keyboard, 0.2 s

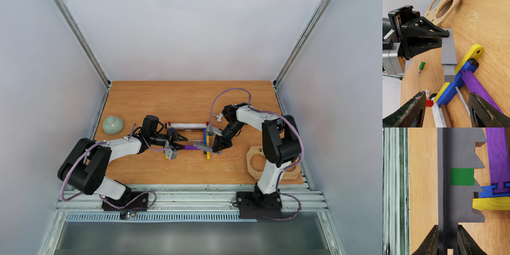R 116 775 332, -53 74 -42, 5 52 85, 15. L -34 735 346, 93 37 2, -31 81 -49, 42. Camera 858, 0 86 51, 100 0 0

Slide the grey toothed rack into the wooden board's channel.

R> x15
